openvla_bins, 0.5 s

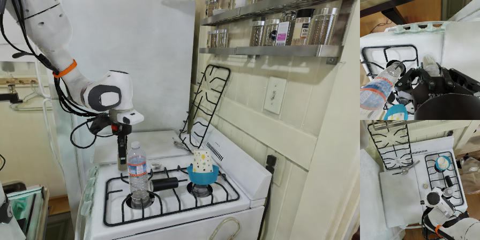R -230 157 797, -5 95 32, -24 -32 92, 44. Camera 505, 5 -94 -33

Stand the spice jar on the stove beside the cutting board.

128 128 128 128 128 128 10
